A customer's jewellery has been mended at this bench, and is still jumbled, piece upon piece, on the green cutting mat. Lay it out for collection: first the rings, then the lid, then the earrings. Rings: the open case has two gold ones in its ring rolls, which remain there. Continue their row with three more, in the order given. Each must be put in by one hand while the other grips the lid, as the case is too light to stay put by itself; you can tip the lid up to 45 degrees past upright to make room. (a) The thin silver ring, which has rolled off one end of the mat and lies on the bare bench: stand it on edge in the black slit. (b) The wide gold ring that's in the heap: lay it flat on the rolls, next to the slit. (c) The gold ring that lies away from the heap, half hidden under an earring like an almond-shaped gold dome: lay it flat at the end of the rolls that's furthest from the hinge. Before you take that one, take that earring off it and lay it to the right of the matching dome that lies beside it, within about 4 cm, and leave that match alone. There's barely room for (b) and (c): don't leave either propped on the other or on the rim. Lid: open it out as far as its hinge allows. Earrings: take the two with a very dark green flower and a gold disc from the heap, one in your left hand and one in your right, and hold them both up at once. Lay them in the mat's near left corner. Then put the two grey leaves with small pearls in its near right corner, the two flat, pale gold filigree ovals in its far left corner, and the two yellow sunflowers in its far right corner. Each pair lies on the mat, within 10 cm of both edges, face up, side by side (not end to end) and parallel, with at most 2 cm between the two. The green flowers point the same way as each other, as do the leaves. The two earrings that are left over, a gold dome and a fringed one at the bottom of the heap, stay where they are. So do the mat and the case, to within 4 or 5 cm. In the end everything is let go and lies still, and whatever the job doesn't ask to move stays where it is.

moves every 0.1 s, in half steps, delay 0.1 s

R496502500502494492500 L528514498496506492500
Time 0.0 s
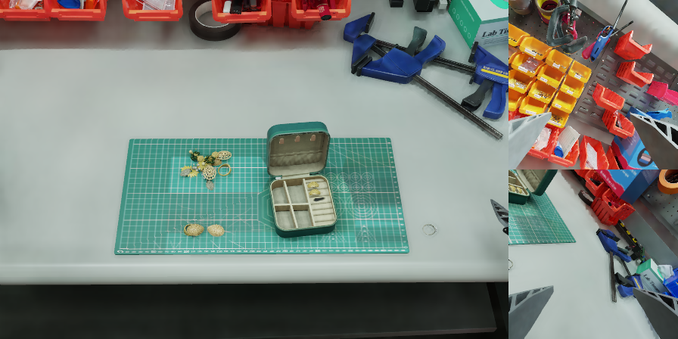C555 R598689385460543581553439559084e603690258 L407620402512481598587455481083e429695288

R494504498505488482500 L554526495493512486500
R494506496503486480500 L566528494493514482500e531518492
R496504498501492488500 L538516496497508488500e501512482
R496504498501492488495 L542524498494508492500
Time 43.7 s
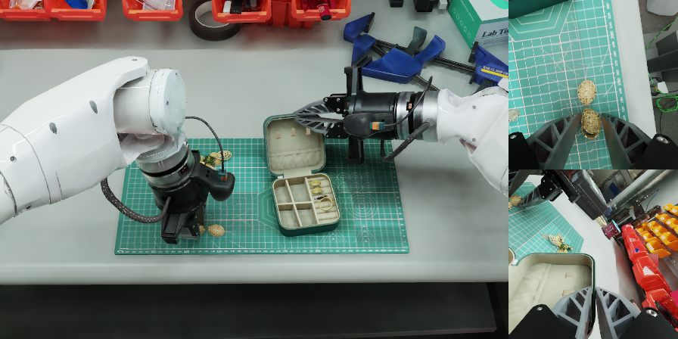C555 R519689414410533527491424565004e586634320 L481712374517599497483500401020e422622314

L500500500500500500494
L500500500500500500495
L500500500500500500495
L500472500500500500507
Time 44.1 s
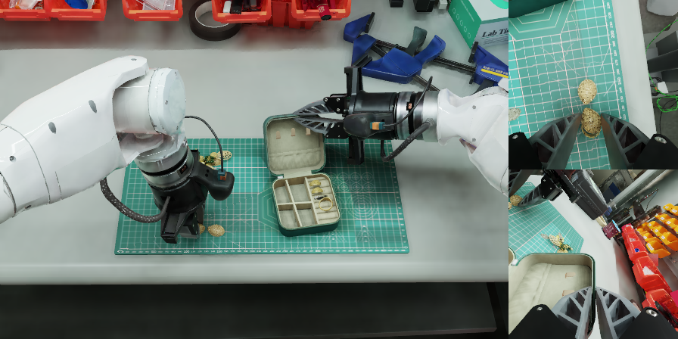C555 R519689414410533527491424565004e586634320 L481712374517599497483500401020e422621314

L500446500
L502458504
L502486504
hold
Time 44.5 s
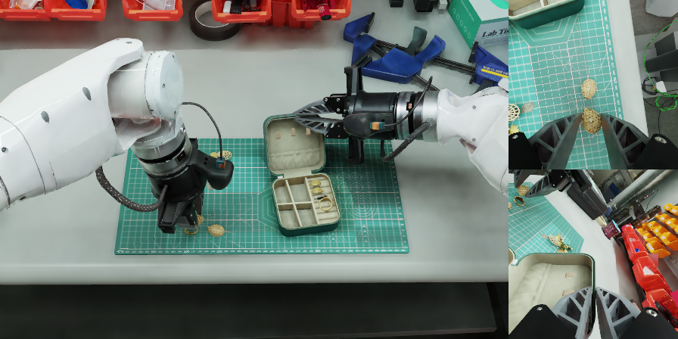C555 R519689414410533527491424565004e586634320 L481705374517599497483500401020e422619313

hold
L514496499500484500500
L524494499500470502500
L534494498500470502500
L534494500500470500500
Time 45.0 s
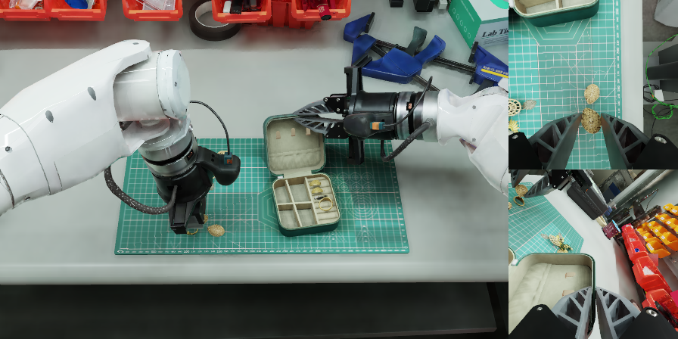C555 R519689414410533527491424565004e586634320 L485704375516599500505500400020e424619314

L534498498500468500500
L532502498500468500500
L534504496500470500500
L532506498500468498500e530456500
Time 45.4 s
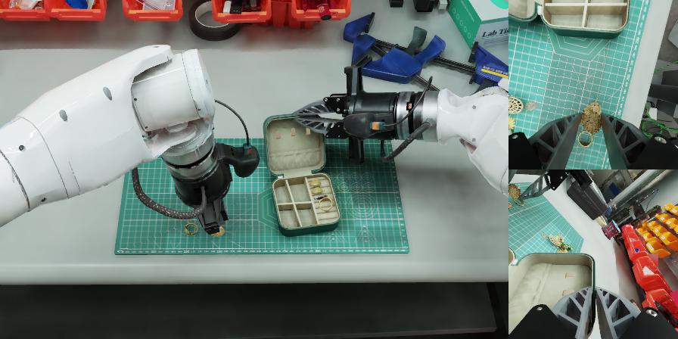C555 R519689414410533527491424565004e586634320 L491704375515599504528499404020e426618315

L528510498502468500500
L512512505504464504500e547434491
L502510500502478504500e534454494
L496512502500484504500
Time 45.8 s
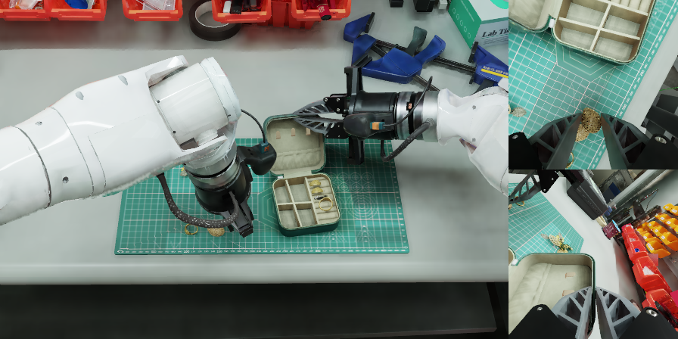C555 R519689414410533527491424565004e586634320 L496706374515599507546499411020e432611314

L500516502500482502500
L508516498500484500500
L508514496500488498500e518484497
L502516498500494500500e520478495
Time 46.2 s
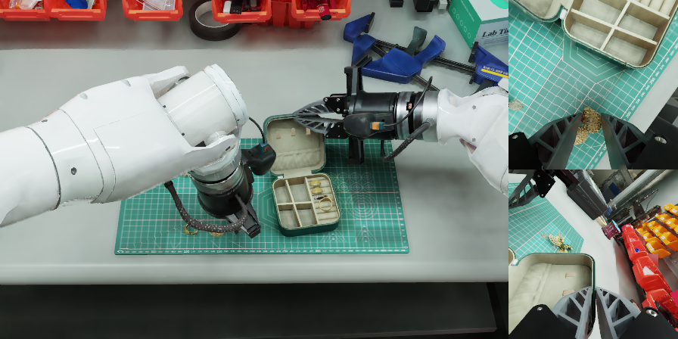C555 R519689414410533527491424565004e586634320 L498709374516598509557498418020e435609315

L492514502
L498512502
L500506500500498500514
L500504500500498500508e512486497
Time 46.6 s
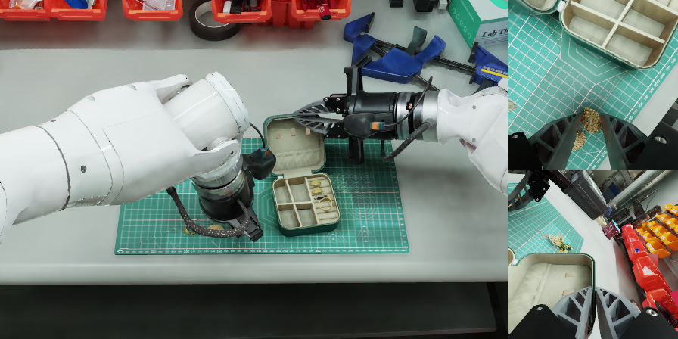C555 R519689414410533527491424565004e586634320 L497711374514599509558499419027e437607314

Le512486497
hold
hold
hold
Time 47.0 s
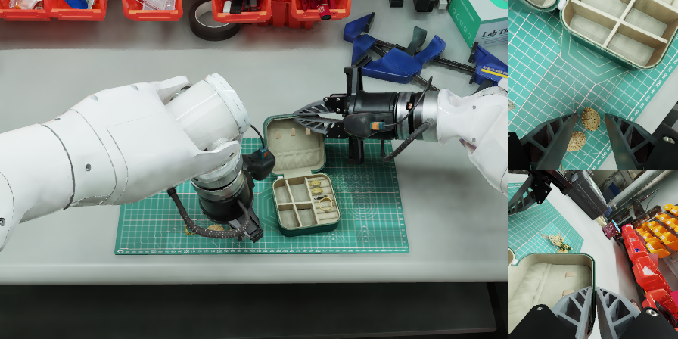C555 R519689414410533527491424565004e586634320 L497711374514599510559500419028e437605313

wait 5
L500480500504498498500
L500462500506494496500
L486458499511486491500
L470466496515480487500e461450454
L454480491515478487504e457454449
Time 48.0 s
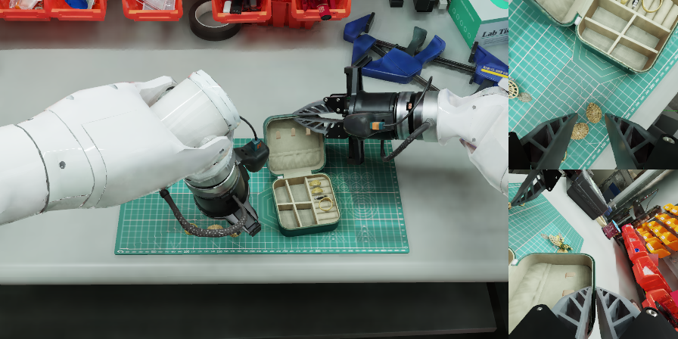C555 R519689414410533527491424565004e586634320 L495704375520596519566501425028e431601308

L442490493513480491500
L448500491509482488505
L460500492509486488500
L468502492506488492500
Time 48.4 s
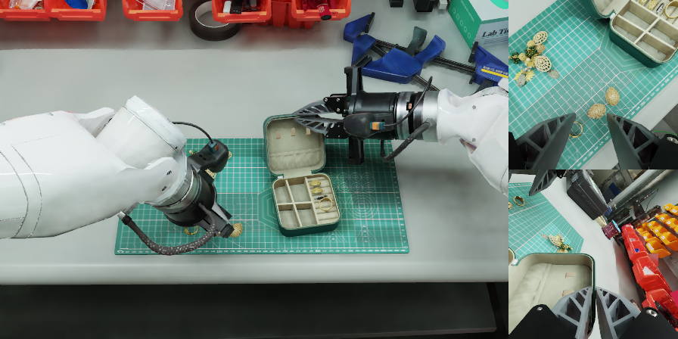C555 R519689414410533527491424565004e586634320 L484702374524592531576502435033e421596300

L484500493502494496500
L486500495502496496500
L484500499504494494500
L482504497504492494500
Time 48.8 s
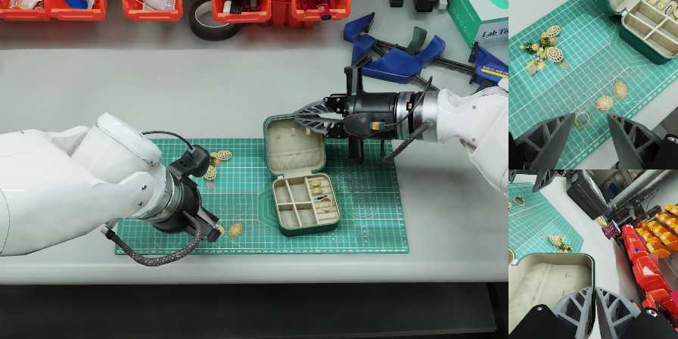C555 R519689414410533527491424565004e586634320 L481702373525591534578501438033e416597297

L484504497504494494500
L484502497502494496500
L484502497502494496500
L490500497502496496500
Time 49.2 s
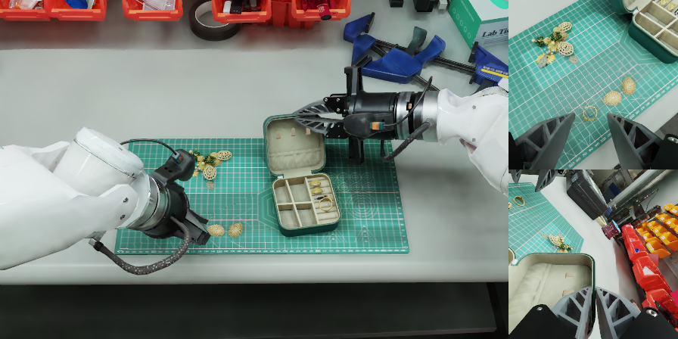C555 R519689414410533527491424565004e586634320 L478703373527589538581500441033e413598294

L494502498
hold
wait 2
L502518508500510500500
L505534512500518500500
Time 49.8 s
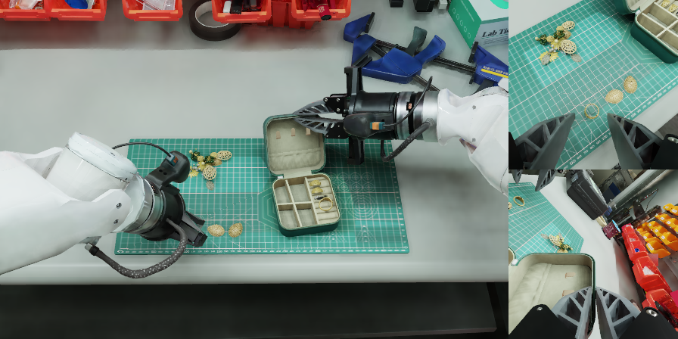C555 R519689414410533527491424565004e586634320 L478704373529588537579500439033e412599294

L503540510500512500495
L502534506500506500495
L500524500
L500514500
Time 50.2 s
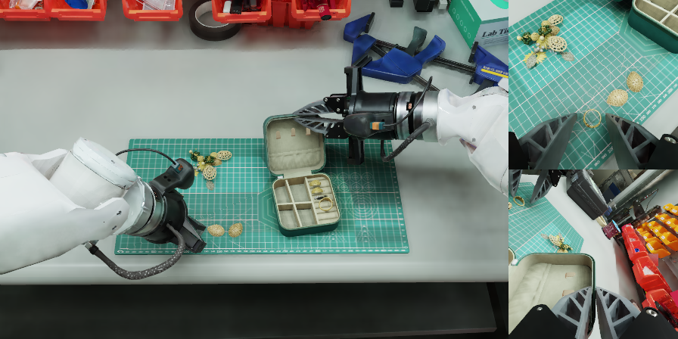C555 R519689414410533527491424565004e586634320 L479711375531588536575500434029e412602297

L500506500500500500495
L500502502500500500495
L500502502500500500494
L500502500500500500494
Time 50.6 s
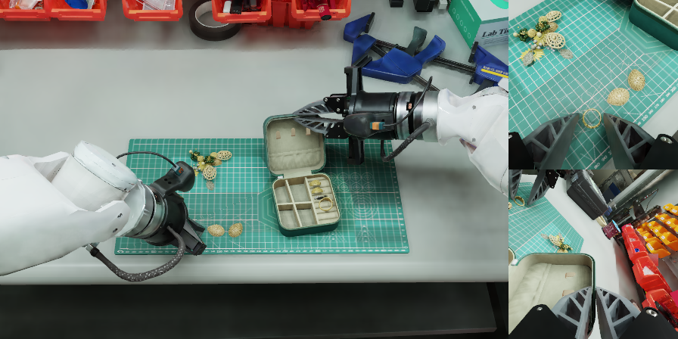C555 R519689414410533527491424565004e586634320 L479711375531588536575500434023e412603298

L500500500500500500494
L500500500500500500494
L500500500500500500494
L500500500500500500495
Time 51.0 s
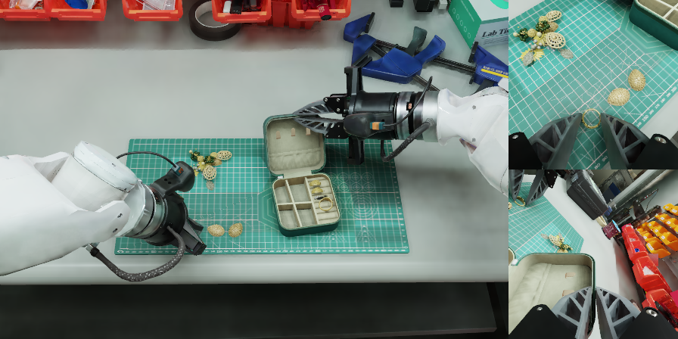C555 R519689414410533527491424565004e586634320 L479711375531588536575500434019e412603298

L500500500500500500495
L500488500500500500507
L500476500
L500462500
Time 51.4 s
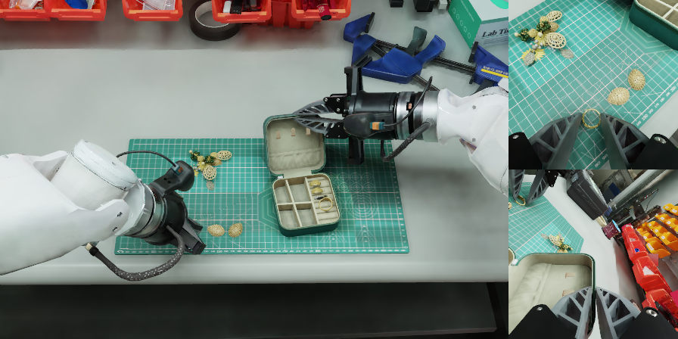C555 R519689414410533527491424565004e586634320 L478709375531588536575501434019e412602297

L502454500e487496483
L504470502e489502489
L504488502
hold
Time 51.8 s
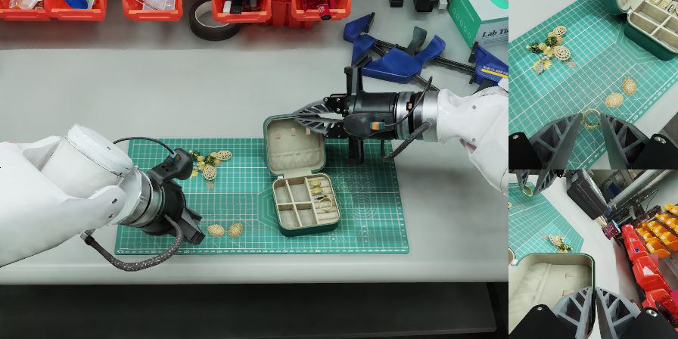C555 R519689414410533527491424565004e586634320 L479704375531588536575500434019e412601296

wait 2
L528490502498488500500
L558482503498474502500
L550486501500486502500
L542492498500488500500
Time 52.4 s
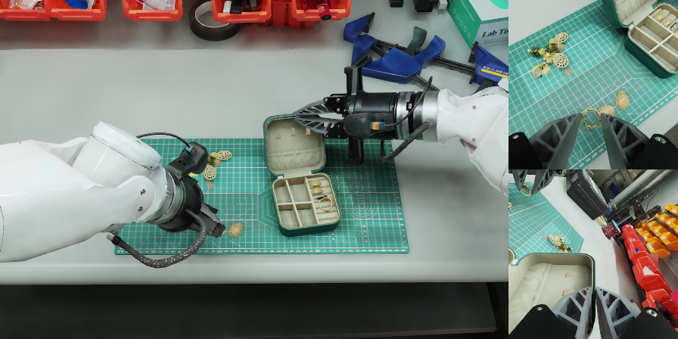C555 R519689414410533527491424565004e586634320 L486701375526589538582501443019e417598299

L544492502500478500500
L558488501500480500500
L558490501500480500500e547498527
L558494503502478500500e546506531
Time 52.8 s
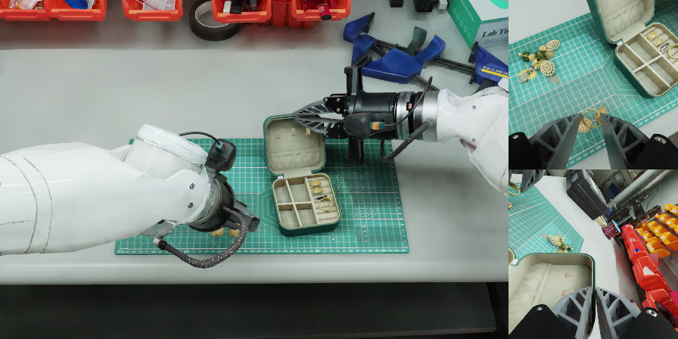C555 R519689414410533527491424565004e586634320 L496700376518589543592501460019e428596303

L560496501502478500500
L560498499502478500500
L560496503502478500500
L558498501502478498500e540538536
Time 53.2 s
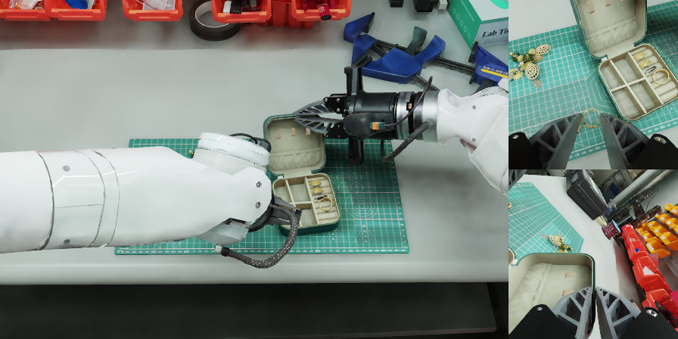C555 R519689414410533527491424565004e586634320 L507699376510588546597502475019e438598309

L558498503504478498500e532550542
L564504498502480496500
L566502500502480496500
L554502501502480498500e548546529
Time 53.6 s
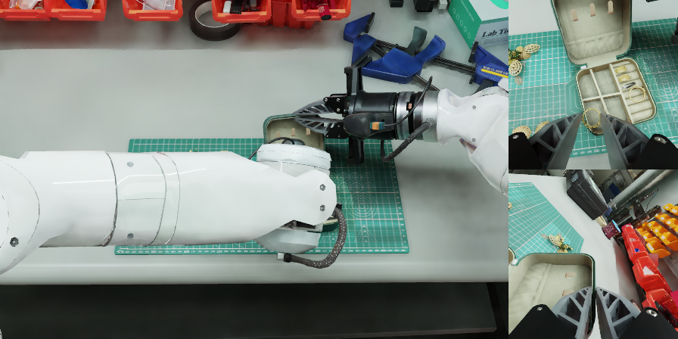C555 R519689414410533527491424565004e586634320 L519699377502587550600502493019e448606315

L546502501504482498500e534556530
L542506496500486496500
L526502497500494498500
L518502501502494498500e509536515
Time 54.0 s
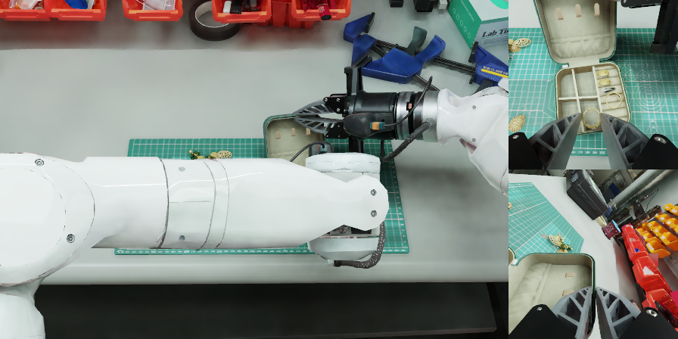C555 R519689414410533527491424565004e586634320 L525700377499586551600501501019e454612319

L518504501502492500500e509546517
L524508495498494498500
L520502499500494498500
L516502501502494498500
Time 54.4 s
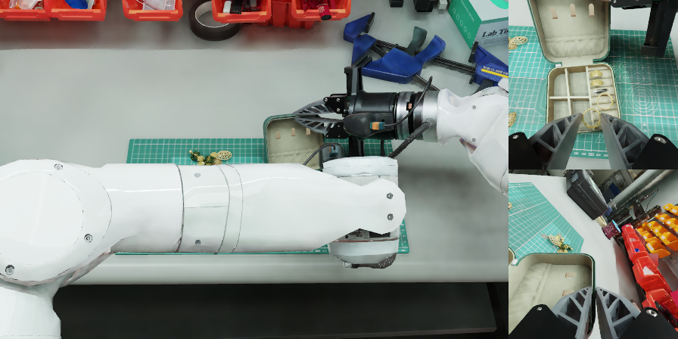C555 R519689414410533527491424565004e586634320 L528700377496585552600501506019e458618321

L516504499500494498500e514526507
L514504499500494498500e514528507
L512504497
L506500498
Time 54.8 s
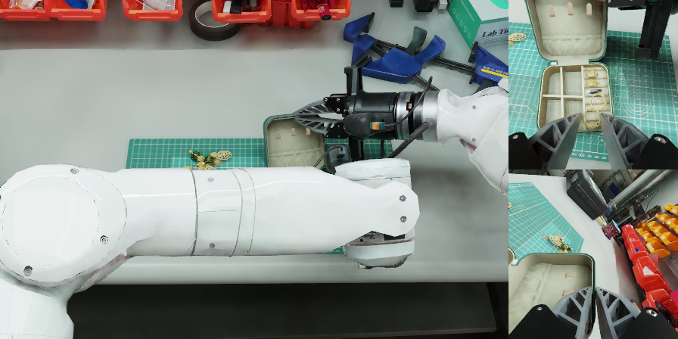C555 R519689414410533527491424565004e586634320 L530701377495585553600500509019e459620321

hold
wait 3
L502508500
L502514500
L500516500
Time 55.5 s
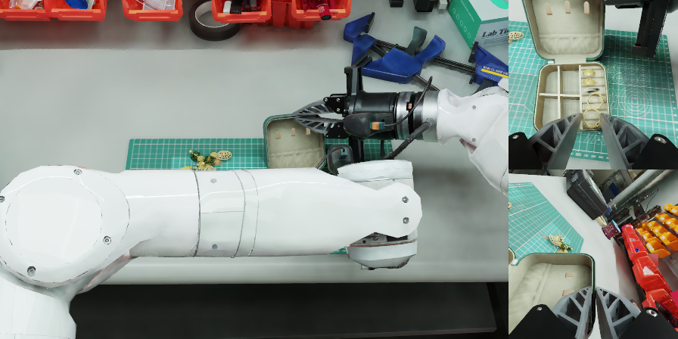C555 R519689414410533527491424565004e586634320 L531702377496585553600499510019e460621321

L498514502
L498514502
L498516502
L500510500
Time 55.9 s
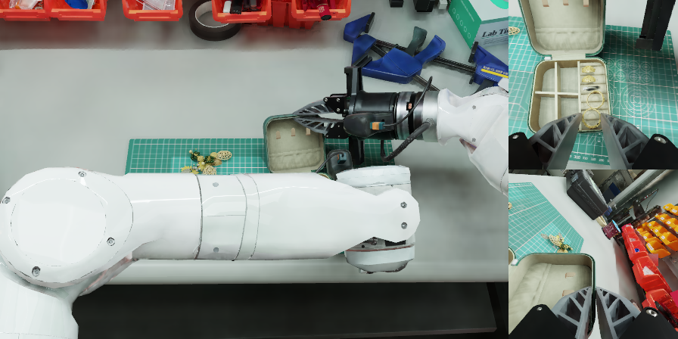C555 R519689414410533527491424565004e586634320 L531704377496585553600499510019e460622322

L500504500
hold
hold
hold
L498502500500500502514
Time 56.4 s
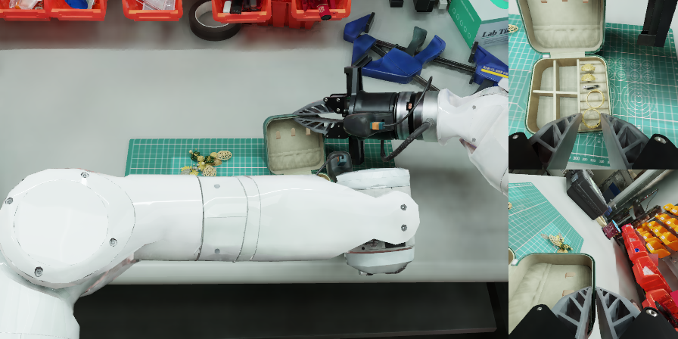C555 R519689414410533527491424565004e586634320 L531705377495585553600500510022e461622322

L500500500500500502507
hold
hold
hold
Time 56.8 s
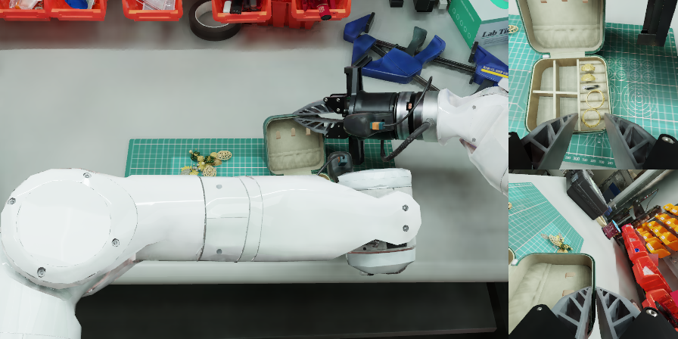C555 R519689414410533527491424565004e586634320 L531705377495585553600500510027e461622322

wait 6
R500500500500500500509 L500478500500504500500
L498456500498506500500
L475456515496520500500
L454468529494532502500
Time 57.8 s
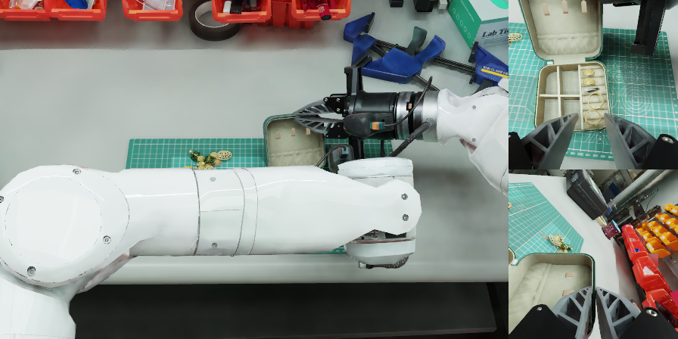C555 R519689414410533527491424565004e586634320 L529699378499586551600501500027e456620321

L438486537494530502500e414510499
L442498533496528500500e420520498
L448508527494524498500
L450506527496524500500
